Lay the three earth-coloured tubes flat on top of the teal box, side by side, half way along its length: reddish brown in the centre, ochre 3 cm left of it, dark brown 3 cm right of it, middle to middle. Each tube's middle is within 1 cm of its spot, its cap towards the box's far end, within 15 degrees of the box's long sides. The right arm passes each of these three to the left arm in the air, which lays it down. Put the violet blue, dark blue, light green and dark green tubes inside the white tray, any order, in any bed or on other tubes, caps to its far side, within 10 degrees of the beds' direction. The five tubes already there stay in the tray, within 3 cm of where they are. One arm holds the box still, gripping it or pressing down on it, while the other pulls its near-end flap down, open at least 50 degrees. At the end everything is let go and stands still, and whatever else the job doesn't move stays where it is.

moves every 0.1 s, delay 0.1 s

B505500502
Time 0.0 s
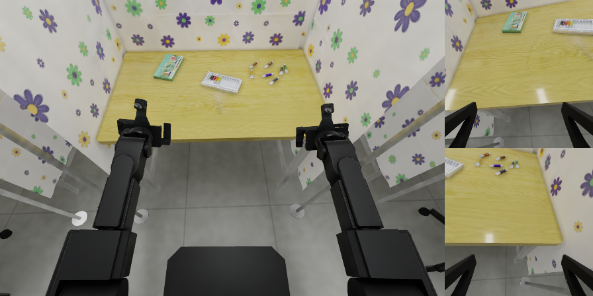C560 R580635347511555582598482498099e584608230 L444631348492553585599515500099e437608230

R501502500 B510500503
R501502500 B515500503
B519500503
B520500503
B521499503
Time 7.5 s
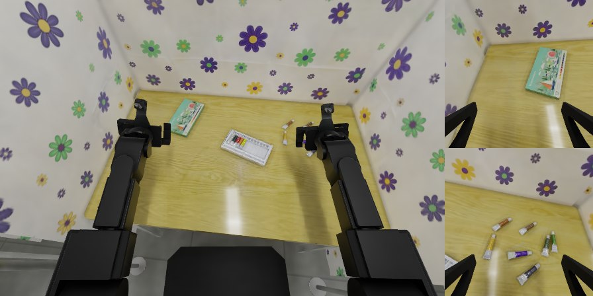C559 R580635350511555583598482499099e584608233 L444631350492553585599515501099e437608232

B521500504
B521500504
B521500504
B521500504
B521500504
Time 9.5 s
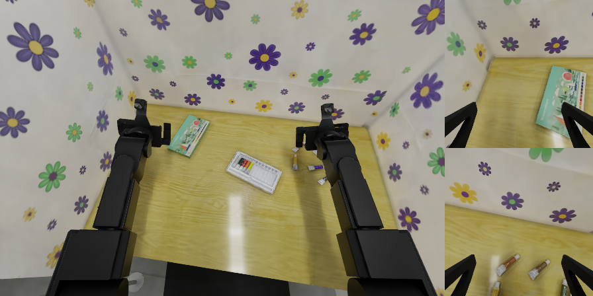C559 R576637350512555582598482497099e579610233 L441633352493553585599515499099e432611235

B521500504
B521500504
B521500503
B521500503
B521500504
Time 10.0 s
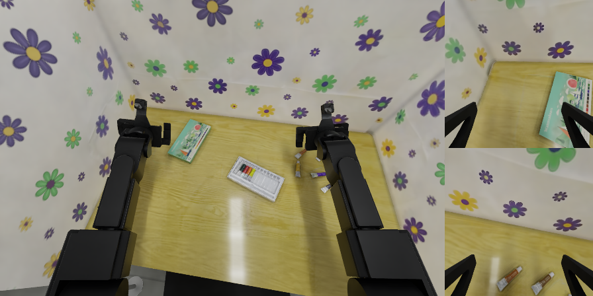C559 R576632354512555582598482498099e579605237 L440628356493553585599515500099e432605238

B521500504
B521500504
B521500504
B521500504
B521500503
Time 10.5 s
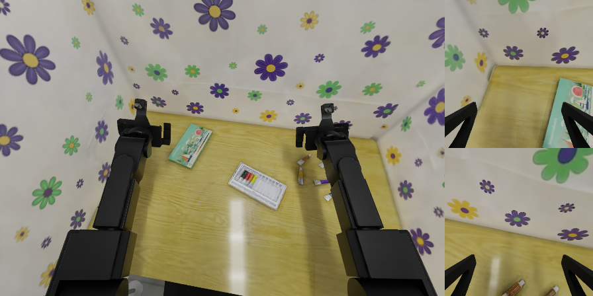C559 R575634350512555582598482498099e579607233 L439629351492553585599515500099e432607234

B521500503
B521500503
B516500503
B511500502
B507501501
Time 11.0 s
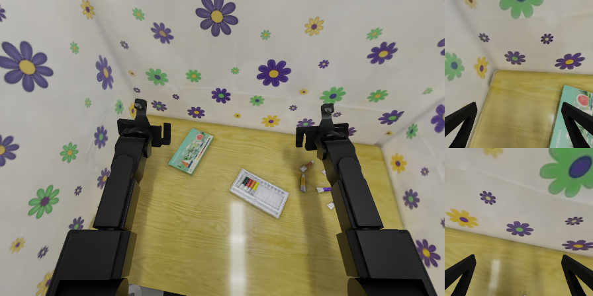C559 R577632350512555582598482498099e580605233 L441628351492553585599515500099e433606233

hold
hold
hold
hold
R499509483491504504460 L510502493498503491460
R497518466483507508460 L520505485495507482460
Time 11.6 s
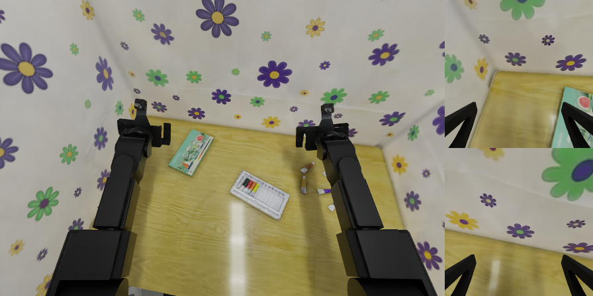C559 R578632351512555582598482498099e582605234 L443628352492553585599515500099e435605234

R492519459482508511460 L519506479495507480460
R494519457482508510473 L519510474494507480466
R496517459482509510489 L519513473493507480482
R496517459482509510500 L519511475493507480495
R495518462482508510500 L518512476493507481500
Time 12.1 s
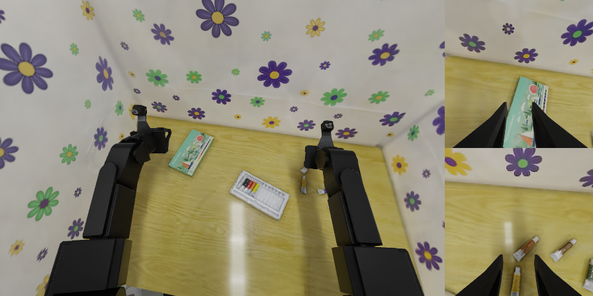C559 R577644331511583555599495489036e577606226 L456629345526556579596476485029e435606230

R495521463482508509500 L519515475492507480500
R498520477485506505500 L518520473491507480500
R498522488488502503500 L518521473491506480500
R500520495491501501500 L520521473490507480500
R500516499493501500500 L522520473490507480500
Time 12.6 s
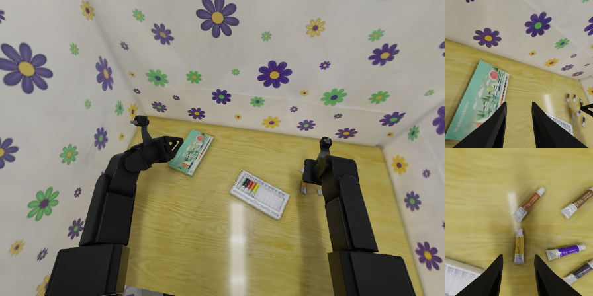C559 R575654315505596526598501478036e574607224 L469630335561544566574438474029e435606226

R500508503496500500500 L523521473491507479500
R500505503497500500500 L525521472491508478500
R500503501 L525523472489508479500
R501501502 L527521473489508480500
R501500502 L529519473490509479500
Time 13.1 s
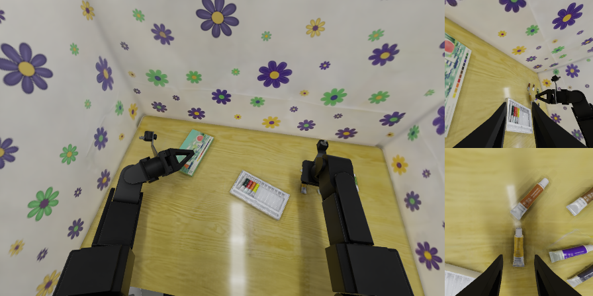C559 R575658315504598521597501477036e574607226 L479633326582522552540412474029e437606226

L529517474491509478500
L524517481492507483500
L522513486493505486500
L516506492496504489500
L514503497498503493500
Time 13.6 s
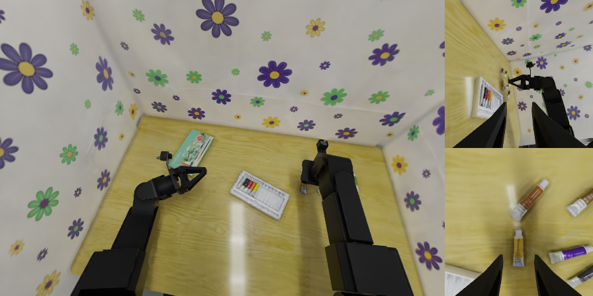C559 R575658315504598521597501477036e574607227 L490639314592499540507402482029e441607226

L510499503499502495500
L508496506500502496500
L506495507
L505495507e497499508
L505495507e497499507
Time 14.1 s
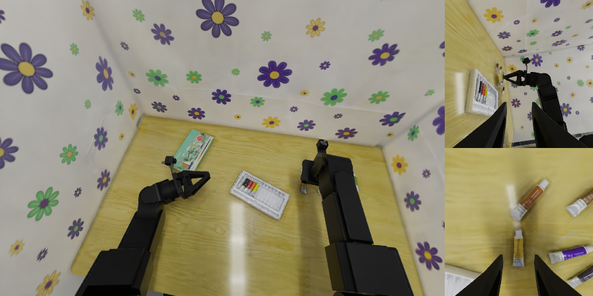C559 R575658316504598521597501477036e574607227 L492641312592495538501401485029e442607227

L503497505
L500496507
L500496506
L500498503
hold
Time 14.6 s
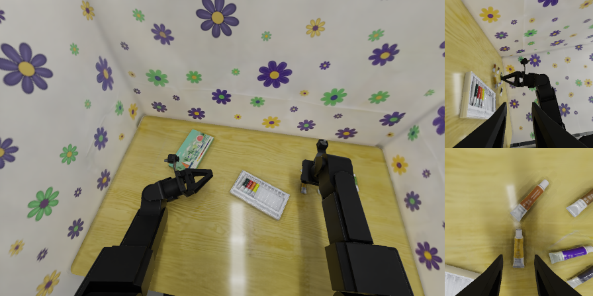C559 R575658316504598521597501477036e574607227 L494639313593493537499401484029e442607229

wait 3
R500508500
R500515500
R500518499
R499511499
R499508500
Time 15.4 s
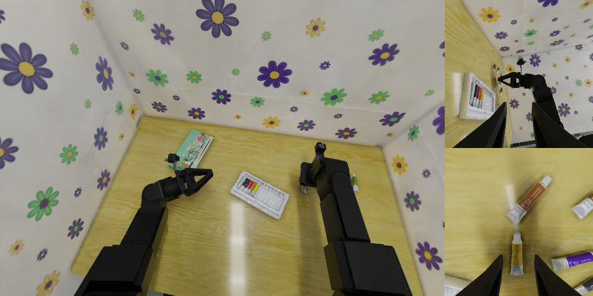C559 R576663315505598520597500477036e574607227 L494639313593493537499401484029e442607229

R499508501
R498509500
R498509499
R498508500
R498508500
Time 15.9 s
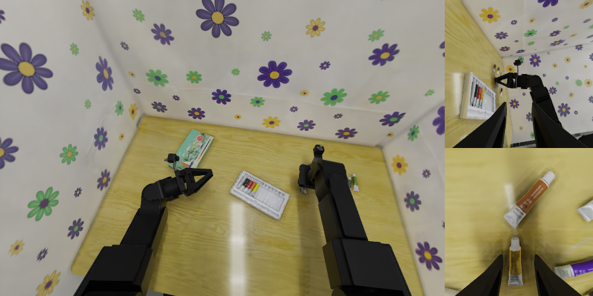C559 R576666315505598520597499477036e574607228 L494639314593493537499401484029e442607229

R498506500500501501500
R498503500
R497502501
R497502501
R497502501
R497502501
R497502500
R497502501
R497502501
R497501500500500501470
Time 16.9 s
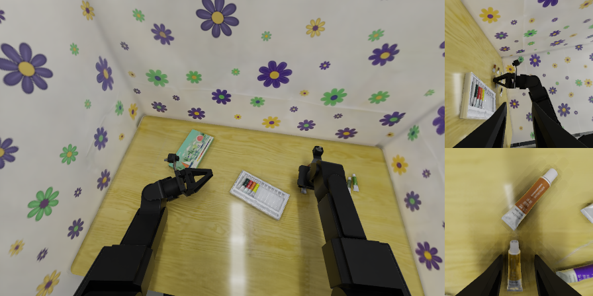C559 R576668315506598520597499477036e574607228 L494639314593493537499401484029e442607229

R497499500500500501470
R497500499500501501484
R498500500
R497500500
R497500500
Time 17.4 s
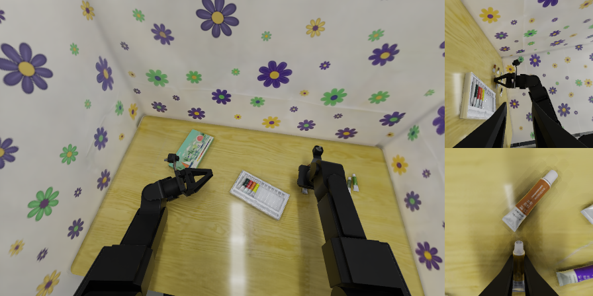C559 R576668316505598520597499477011e574607229 L494639314593493537499401484029e442607229

R496486500
R496473500500500502490
R486470504504498507490
R479472506507497512490
R470480503506497517490
R466486501505497520490
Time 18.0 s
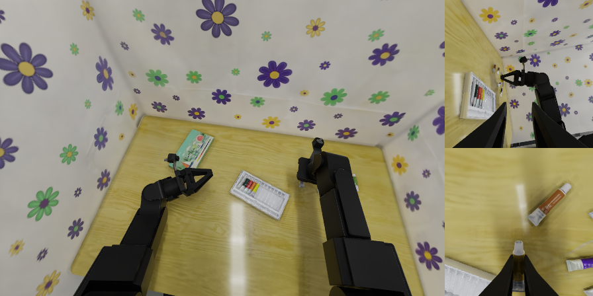C559 R570659318495597522597510479011e573607229 L494639314593493537499401484029e442607229

R465489499505497521490
R466489500505497521490
R467490499505497520490e502500494
R467491499504497520490e504499496
R468494496503495518490
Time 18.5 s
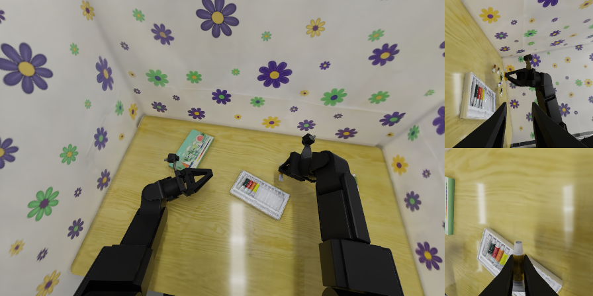C559 R548650321452582531584553489011e569608227 L494639314593493537499401484029e442607229

R470494498504496519490
R468495498504496520490
R465494499503496521490e501500503
R464494500503497522490e503499506
R466497498503494519490
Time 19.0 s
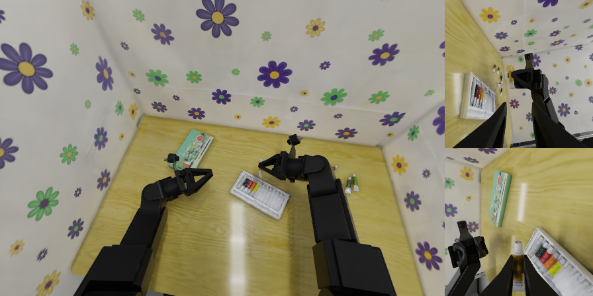C559 R529644321422554532557582501011e567608228 L494639314593493537499401484029e442607229

R470496501503495519490
R467493504503496520490
R460492503503496521490e495499519
R458494501503495521490e496498523
R469499499502494516490
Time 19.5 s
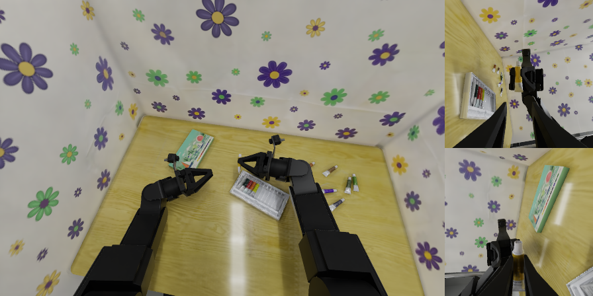C559 R514638323407521531526596512011e565608233 L494639314593493537499401484029e442607229

R477500501500496513490
R481499500500498510490
R484499500500499508490
R490500499500499505490e507497511
R494500500500499503490e512497510
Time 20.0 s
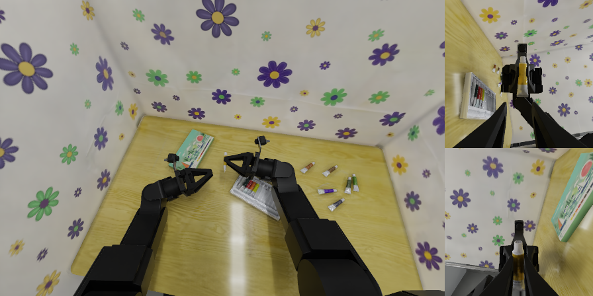C559 R503636323403499526503598518011e561607241 L494639314593493537499401484029e442607229

R501503497501497499490
R510505501
R510504501
R508502502
R508501502
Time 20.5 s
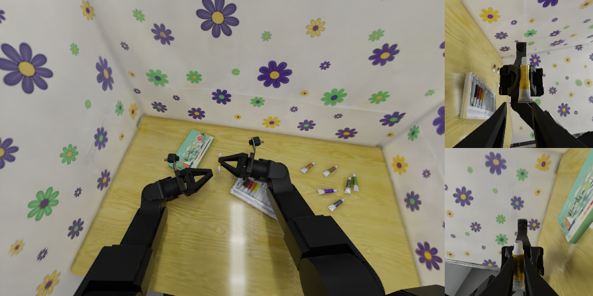C559 R499636322403495523499599517011e562607244 L494639314593493537499401484029e442607229

R508501502
R507501502
R504500501
hold
hold
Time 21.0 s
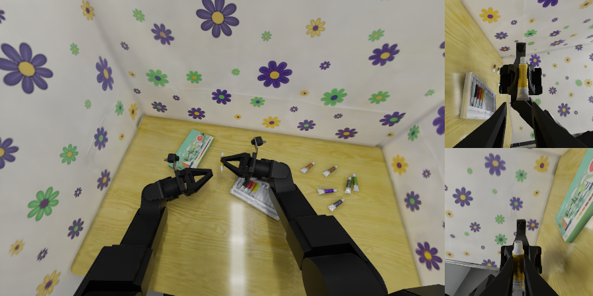C559 R500636323403496524500598517011e563607244 L494639314593493537499401484029e442607229

hold
L511496502500500500505
L522493505500500501505
L525492504
L523489505503501498500
L517493504
L512494505
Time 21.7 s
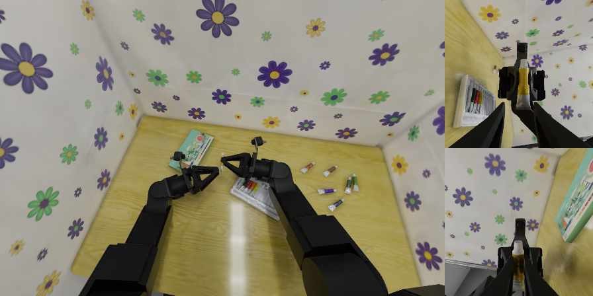C559 R500636323403496524500598517011e564607244 L499639315593495537501401484033e444608230

L511497502
L511497500
L509498500
L508497500e500500502
L508498501e500500502
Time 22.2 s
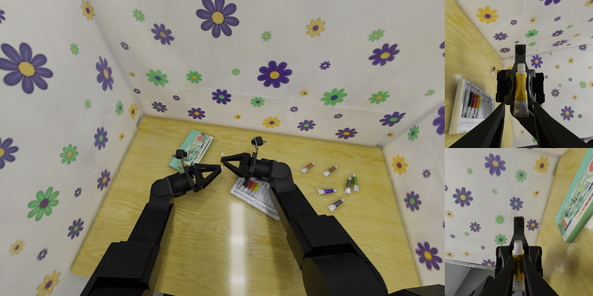C559 R501636323403496524500598517011e564607244 L500638316593495537501401483033e445608231

L506498499
L502498501
L501498501
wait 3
L502498501500500499474
L503498501500500499474
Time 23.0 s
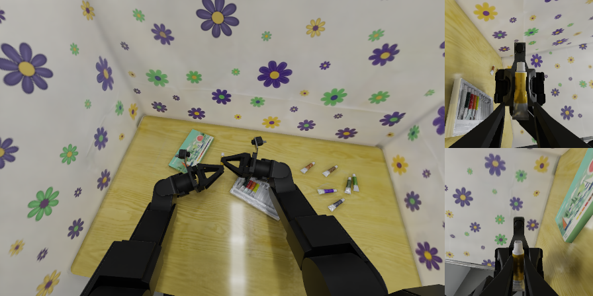C559 R501636323403496524500598517011e564607244 L502638316593494536501401483033e445608231

L502499501500500500487
L502499501500500500493
L502499500500500500493
L502499500500500500493
L502499500
L502499500
L502499500
L502498501
L502498500
L501498500
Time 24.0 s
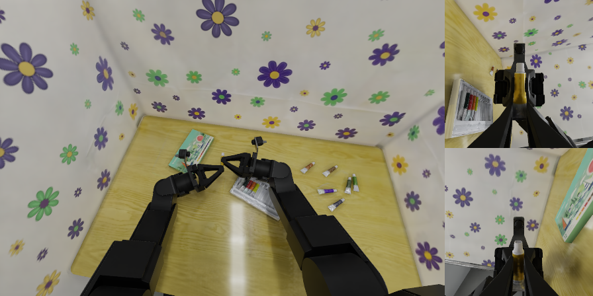C559 R501636323403496524500598517011e564607244 L502638316593494537500401483015e445608231

L501498500
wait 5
R500500500500500500518
R499500500500500500518
R499500500500500500515
L498504498
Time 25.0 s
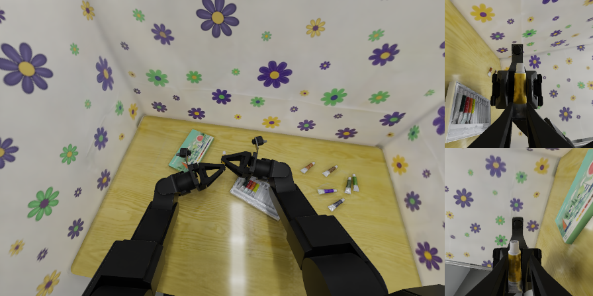C559 R501636323403495525500598518026e564607244 L503636317593493537499401483015e446608231

L497505498
L497505498
L497505499
R514501497499500499500 L485505495500500502490
R528502494499501498500 L473505491
R541503499496506491500 L468507498501500511490
R545506501492511485500 L470508507503499520490
